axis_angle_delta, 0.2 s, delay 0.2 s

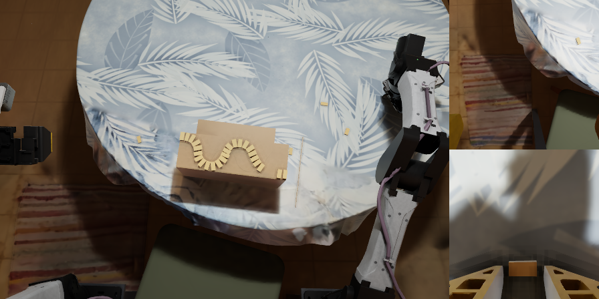R 543 -517 13, 16 -44 -88, -92 -38 2, 28. L 276 358 308, 45 1 -90, 0 -100 -2, 94. Camera 30 -31 910, 37 1 -93, 2 -100 0

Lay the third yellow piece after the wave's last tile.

right position: 0.0 -0.1 -0.2; rotation: -0.07 0.91 0.41 0.2; gripper: 1.9
